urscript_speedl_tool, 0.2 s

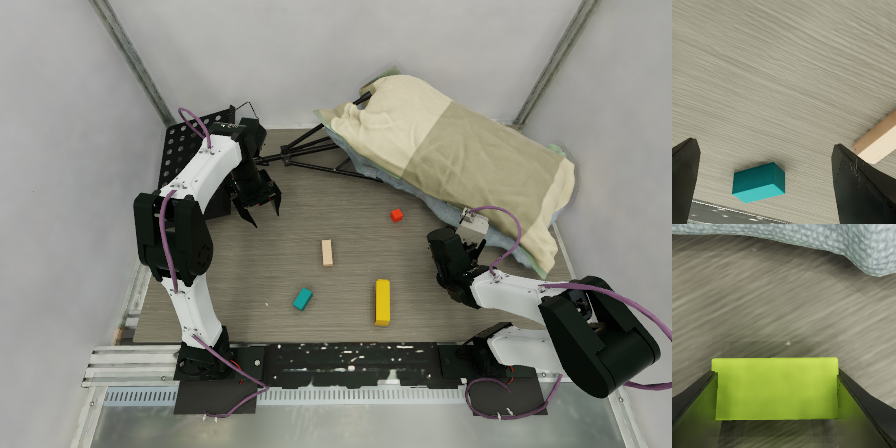R 293 828 387, 40 51 76, 89 -2 -45, 50. L -205 740 446, 0 100 -1, 86 1 51, 62. Camera 854, -3 87 49, 100 3 0

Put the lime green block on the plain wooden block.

speedl(in_tool([0.089, -0.146, -0.125, 0.51, 0.03, -0.25]), a=5) # right
rq_move(141) # right
speedl(in_tool([0.000, 0.000, 0.000, 0.00, 0.00, 0.00]), a=5) # left
rq_move(73) # left
